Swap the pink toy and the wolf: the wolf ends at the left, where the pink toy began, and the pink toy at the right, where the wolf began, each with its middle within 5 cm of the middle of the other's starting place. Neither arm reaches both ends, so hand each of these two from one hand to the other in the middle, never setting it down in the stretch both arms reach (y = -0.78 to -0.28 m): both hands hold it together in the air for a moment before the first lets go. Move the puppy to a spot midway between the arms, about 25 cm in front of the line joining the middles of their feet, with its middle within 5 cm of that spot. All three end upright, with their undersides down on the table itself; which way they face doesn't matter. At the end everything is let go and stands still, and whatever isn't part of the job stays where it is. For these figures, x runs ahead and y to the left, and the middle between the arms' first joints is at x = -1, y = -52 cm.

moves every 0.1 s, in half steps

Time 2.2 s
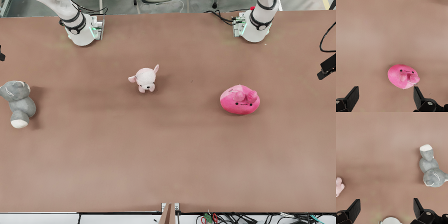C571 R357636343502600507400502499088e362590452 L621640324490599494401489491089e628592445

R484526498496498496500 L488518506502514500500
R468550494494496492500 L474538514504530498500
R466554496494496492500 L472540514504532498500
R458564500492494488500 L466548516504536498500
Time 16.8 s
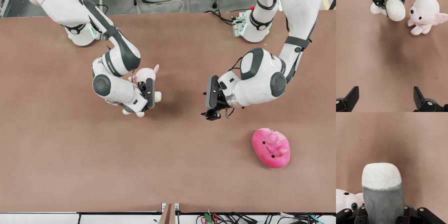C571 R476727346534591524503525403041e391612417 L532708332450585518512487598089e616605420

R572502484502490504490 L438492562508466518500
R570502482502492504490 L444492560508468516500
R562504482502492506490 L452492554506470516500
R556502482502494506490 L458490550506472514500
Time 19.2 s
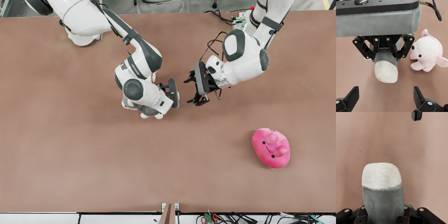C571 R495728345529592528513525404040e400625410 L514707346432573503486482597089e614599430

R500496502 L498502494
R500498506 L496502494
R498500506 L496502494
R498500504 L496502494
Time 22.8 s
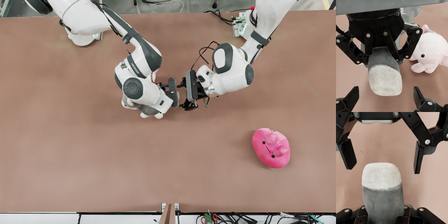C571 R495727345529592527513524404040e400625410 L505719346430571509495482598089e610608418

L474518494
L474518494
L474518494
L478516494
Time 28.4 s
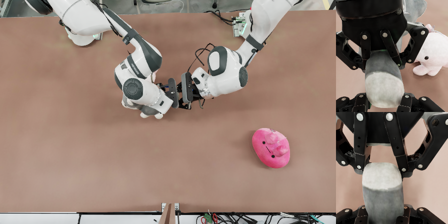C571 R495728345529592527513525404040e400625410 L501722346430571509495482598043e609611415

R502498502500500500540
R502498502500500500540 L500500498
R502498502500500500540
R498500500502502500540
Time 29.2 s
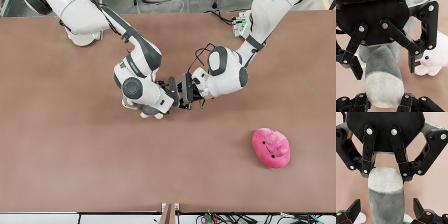C571 R496723344530591528515525404088e400624410 L501722345430571509495482598043e609611415

R462432476
R458426482 L504500500
R454424486 L510500500
R460442490 L510500500
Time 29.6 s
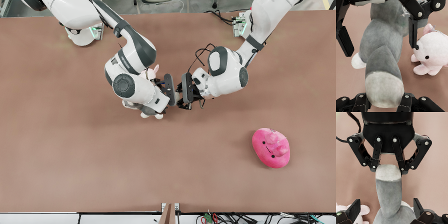C571 R492711341530591528515525404088e397621411 L501723345430571509495483598043e609611415

R452436500 L536500502502504502490
R444434510 L560500504504504502490
R436426520 L582500506506506502490
R442440522 L574496508506504502490
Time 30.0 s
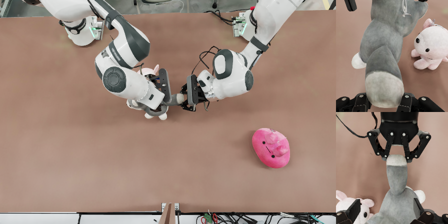C571 R488701341530591528515524404088e394617414 L508724344430570511496481598043e612610414

R438450536 L582490512506506502490
R436460548 L586488516506506502490
R430466558 L594488518506508502490
R440478548502502502477 L604490518506508502490
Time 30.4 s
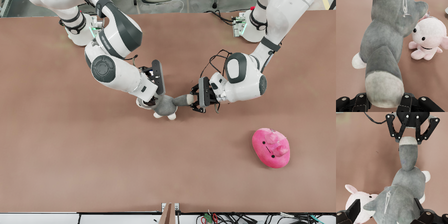C571 R482694345530591528515524404088e390610418 L519725344429569515499478598043e617609415

R452488536500504502477 L608492518508508500490
R464498522500504502478 L608492520508508500490
R474506514500504502495 L606494520508508500490
R478508510 L606496520506508498490
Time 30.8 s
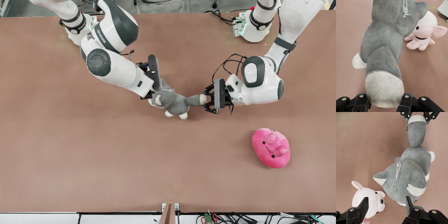C571 R479693348529591529515525404066e388607422 L534725343429568519502475597043e622607417

R480506506 L606496520506508498490
R482504506 L606496522506510498490
R488502504 L606496522508510498490
R494500504 L606496522508510498490
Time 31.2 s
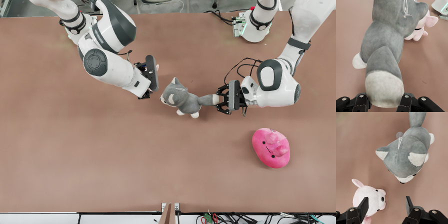C571 R477693348529592528514525404066e387606423 L549725344430567524505471596042e626606417

L606496520508510500490
L604496518506510500490
R504502498 L602494518506510500490
R502502496 L602494514506510500490
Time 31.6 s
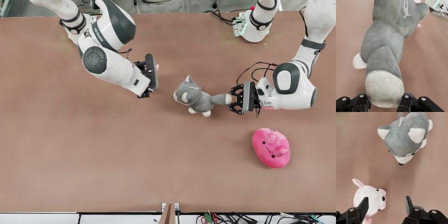C571 R477693349529592528514525404066e387605424 L564726345430566528508468594042e631606418

R502502496 L602492512508510500490
R502502496 L600492510508510500490
R504506506500494502500 L600492508508508500490
R506510514498488504500 L600496506508510500490
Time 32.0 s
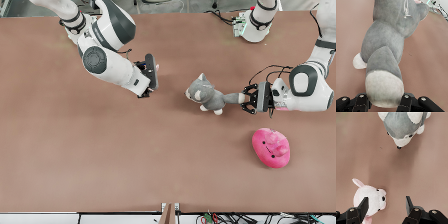C571 R477693349529592528514524404066e387605424 L579726346432565533511465593042e635606418

R506514524498484508500 L598498506508510502490
R506522536496476514500 L598502504508510502490
R502528546492470518500 L598506502508510502490
R502532552492466520500 L598510500508510502490
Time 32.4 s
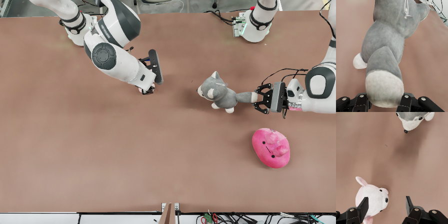C571 R479695355524593529524523406066e388605425 L594726347433565537514462592042e639607417

R502534554490464522500 L598514500510510504490
R498532554490464522500 L598518500510510504490
R496530552488464522500 L598520500510510504490
R496530554486460522500 L586540498508508504490
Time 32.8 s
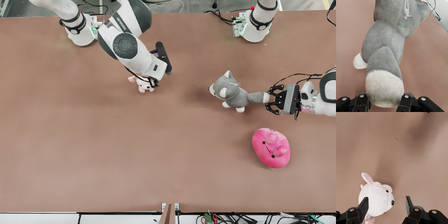C571 R481700363512595528538521410066e391605427 L609728347434563541517459590042e644611414

R494532558484458522500 L576558498508508502490
R492526550486464520500 L554560500506508502490
R490522546484466520500 L532558500506508502490
R490518542484466518500 L516552500506506504490
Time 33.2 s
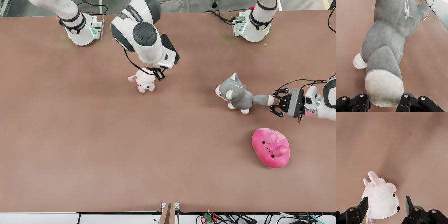C571 R483705372500597524552520417066e394605429 L616736347434562543518458589042e648617410

R490518542482466516500 L508542500504504502490
R492518544480464516500 L508534500
R492520544478464514500 L510526500
R494520544478464514500 L510518500
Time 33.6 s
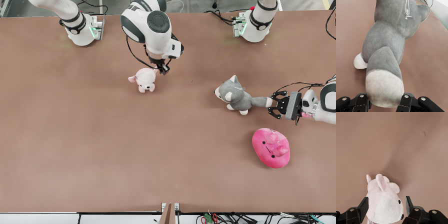C571 R483708380491598517564519426066e395604432 L616740347434560544519457588042e649620407

R494520542478464512500 L510512500
R494516538478466512500 L510510500
R492510526482474510500 L510508500
R492506518484478508500 L510508500
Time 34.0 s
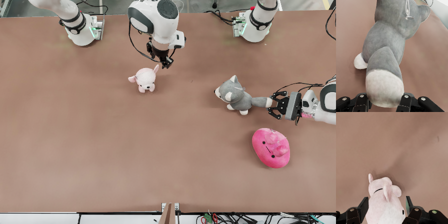C571 R484712388485598509574517435066e396602436 L616741347434561544519457588042e649620407

R492502510484480506500 L508508500
R492502504484482506500 L504506500
R492502504486484506500 L502504500
R494500506486484506500
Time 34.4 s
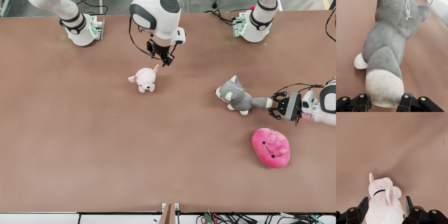C571 R484714391483598504578516440066e396602438 L617742347435561545520457588042e649621406

R494498502488488504500
R496496500488488504500 L500496502
R496496500486488504500 L498496502
R496494496488490504500 L498496502
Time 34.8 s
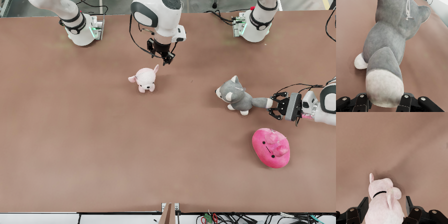C571 R484715393482598501581516443066e397601439 L617742347435561545520457588041e650621406

R496494494490492502500 L498496502
R494492490490494502500 L498496502
R494490488490494502500 L498496502
R494490486490496502500 L498496502
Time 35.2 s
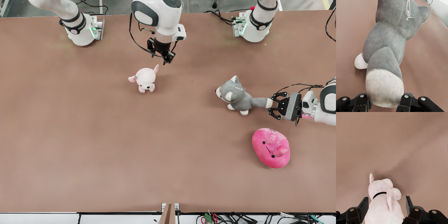C571 R485715393482598501581515444066e397601439 L617742347435561545520457588042e650621406

R494490488492496502500 L498496502
R496492490492498502500 L500496502
R496494494
R498498498
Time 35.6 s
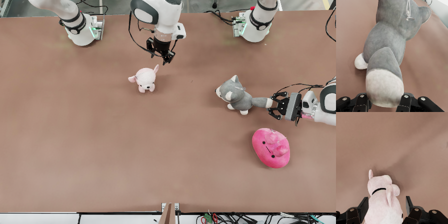C571 R484714392481598497583514446066e396600440 L617742347435561545520457588041e650621406

hold
hold
R500502496
hold
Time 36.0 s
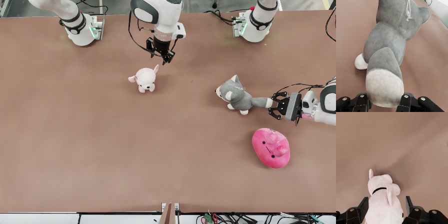C571 R484714392481598496582514445066e396600441 L617742347434561545520457588041e650621406

hold
hold
hold
hold
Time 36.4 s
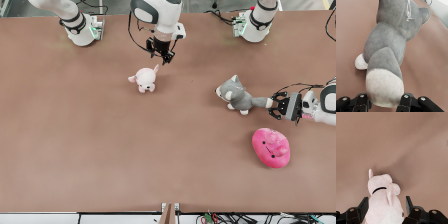C571 R484714392481598496582514444066e396600441 L617742347435561545520457588041e650621406

hold
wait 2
R496530494 L500502502500500500540
R490558488502502500500 L500502502500500500540
R488560490 L500502502500500500540
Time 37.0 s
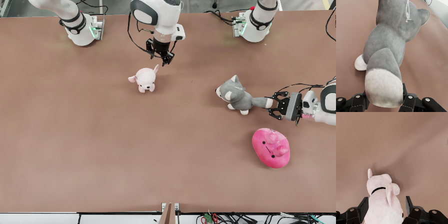C571 R483716391481598495582513444066e396601440 L617742347435561545520457588057e650621406

R490564492 L504498498500500500538
R492560494 L510494494500500500526
R496548496 L528476480500500500514
R498538498 L548458466
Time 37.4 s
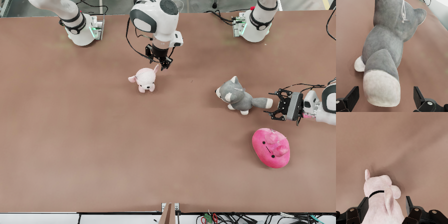C571 R481724390481598496582514444066e398602438 L618740347434560546521457588089e650621407

R498532498 L562448454
R500526498 L564438450500500496500
R498526498 L558434450500502494500
R500522498 L540454462
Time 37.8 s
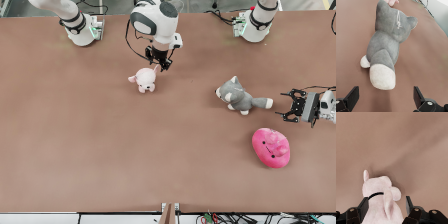C571 R481726390481598496582514444066e398603437 L627729341435561545522458588089e652621407

R500524498 L524448466498504492500
R500524498 L514442470498506490500
R500522498 L508452476498506492500
R498524498 L500440476498508490500
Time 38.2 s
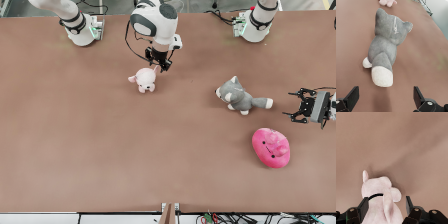C571 R480728390481598496582514444066e399603437 L630720338438563546524459588089e652620408

R498524498 L494432476496510488500
R498522498 L492446480498508488500
R498524498 L484442472492514482500
R500526498 L480438466488522478500
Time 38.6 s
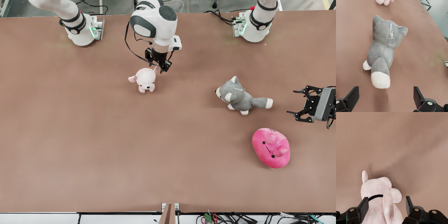C571 R480730390481598496582514444066e399604436 L630710335444568548527460588089e649617410

R500522498 L480454470490518482500
R500518498 L476458462486524478500
R502514498 L474466456482528476500
R502512498 L472472450478534474500
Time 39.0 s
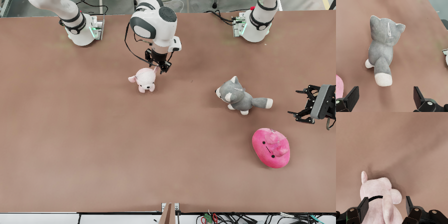C571 R480731390481598496582514444066e399604436 L627703331459577549534463587089e644615410

R502512498 L466476444474536474500
R502510498502502500460 L466482440472540476500
R502508498500502500460 L468488438468540478500
R502504498500502500460 L470494438466542480500
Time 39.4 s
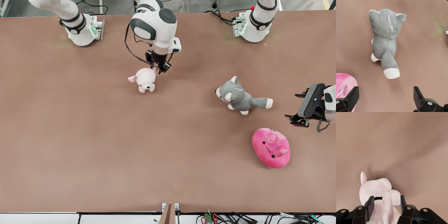C571 R479733390480598496581514443039e400604435 L622698325479587544546469583089e637613410

R504500498500500500460 L470498440466542480500
R504498500500500500469 L470500442464542482500
R504496500500500500474 L468500446464542484500
R504496500500500500483 L468502450464544486500
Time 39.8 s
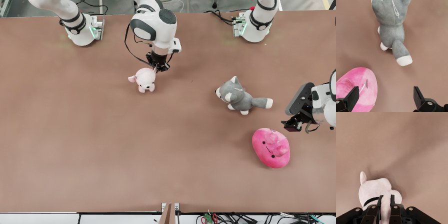C571 R479733390480598496581514443015e400605435 L617697316495595531559478578089e632611412

R504496500500500500484 L468502454464544486500
R502498500500500500485 L468504456464544488500
R500498502 L468504456464544488500
L468506458462544490500
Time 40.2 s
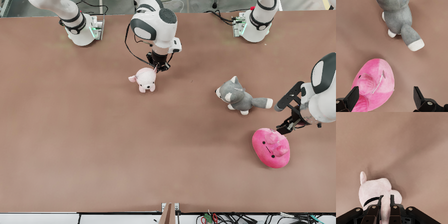C571 R480733390481598496581514443014e400605435 L613696308506599512573487567089e629607416

L468506458462544492500
L470512458462544494500
L472516460464542496500
L480516474474532496500
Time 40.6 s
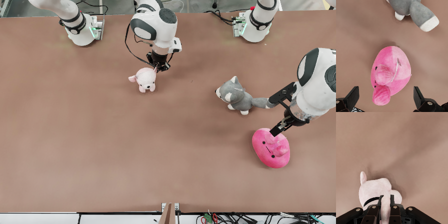C571 R480733390481598496581514443014e400605435 L608697300510599492585496553089e627604420

L486522482482522498500
L492526488488516498500
L494528486490514500500
L494528486492512500500
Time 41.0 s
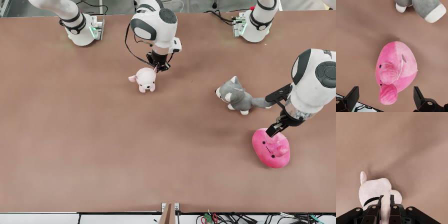C571 R480733390481598496581514443014e400605435 L607700298510598485588498547089e627603422

L496526486492510500500
L498524486492508500500
L500526486494506502500
L500528488496506502500
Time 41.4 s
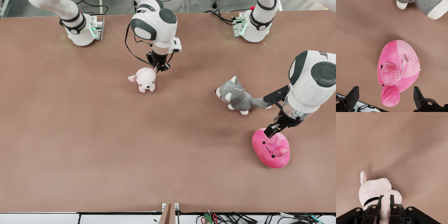C571 R480733390481598496581514443014e400605435 L607702298510598483589499545089e627603422

L502524488
L500520488
L500516486
L498514486
L498514486
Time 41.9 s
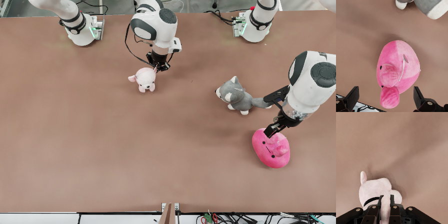C571 R480733390480598496581514443014e400605435 L607703298510598483590499544089e627603422

L498514486
L500514488
L500512490
L500506494
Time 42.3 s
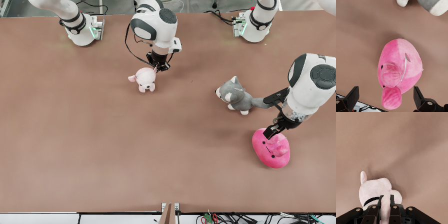C571 R480733390480598496581514443014e400605435 L607705297509598482590500543089e628604421

hold
L498496498
L498494498
L498494498
L498494498
L498494500
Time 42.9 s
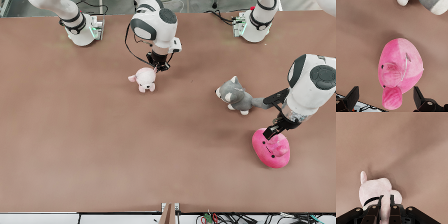C571 R480733390480598496581514443014e400605435 L607705296508598481590500543089e628604420

hold
hold
hold
L502500504
L502500504
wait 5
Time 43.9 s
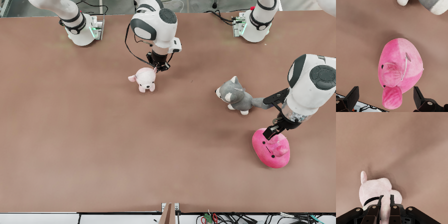C571 R480733390481598496581514443014e400605435 L607705296509598481590500543089e627604420

hold
L504528498500494500500
L508554498500492500500
L508562496500490500500
L504574492498492500500
L500574486498494502500
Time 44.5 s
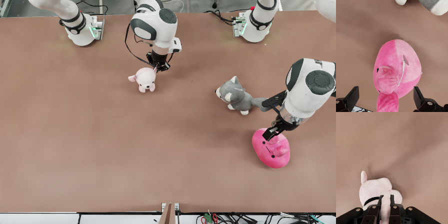C571 R480733390481598496581514443014e400605435 L609710297510598483589498545089e627605418

L498568486
L498558486
L498548486496496502500
L498534486496496502500
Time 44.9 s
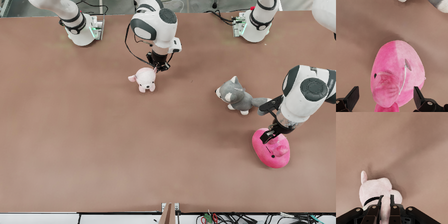C571 R480733390480598496581514443014e400605435 L609719296510598484589498546089e628608415

L496528488496496502500
L496526488496496502500
L496528486496496502500
L496528486
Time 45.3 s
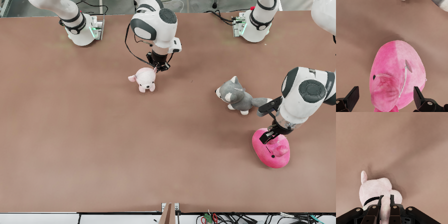C571 R480733390480598496581514443014e400605435 L610721296510598484589498546089e628609414

L496530486
L496530486
L496526486
L494520486
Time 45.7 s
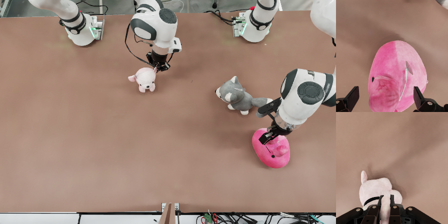C571 R480733390480598496581514443014e400605435 L610723295510598484589498546089e628610413

L494516486
L494514488
L494512488496498502460
L494512488496498502460
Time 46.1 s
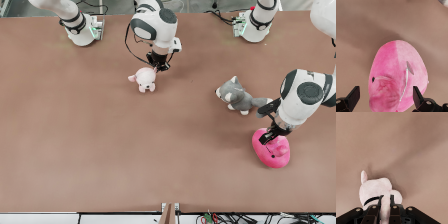C571 R480733390481598496581514443014e400605435 L610724295510598483589499546079e628610413

L496512490496498502460
L496510492498498502460
L498506496498498500460
L500502498500500500460
